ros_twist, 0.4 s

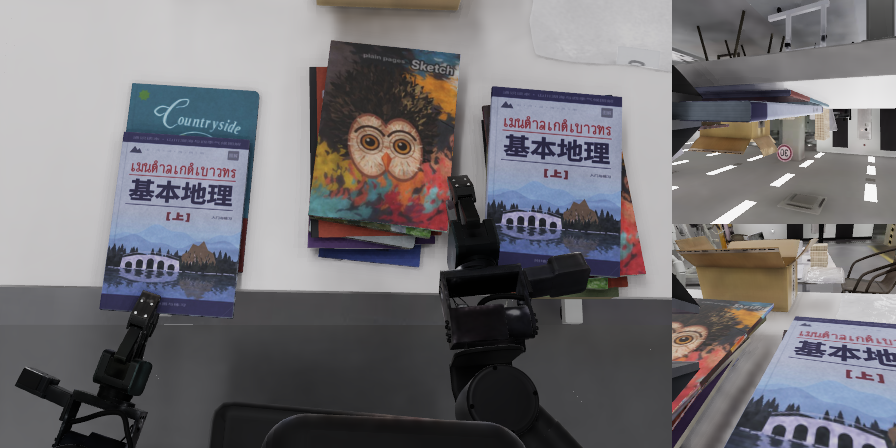R 422 -104 116, 85 16 -50, -49 -10 -87, 37. L 254 301 21, 97 -23 -1, 1 0 100, 11. Camera 138 31 1152, 22 2 -98, 9 -100 0

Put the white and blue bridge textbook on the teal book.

right_twist: {linear: {x: 0.000, y: 0.000, z: 0.000}, angular: {x: 0.00, y: 0.00, z: 0.00}}
right_gripper: {position: 0.037}
left_twist: {linear: {x: 0.002, y: -0.001, z: -0.020}, angular: {x: 0.00, y: 0.00, z: 0.00}}
left_gripper: {position: 0.000}
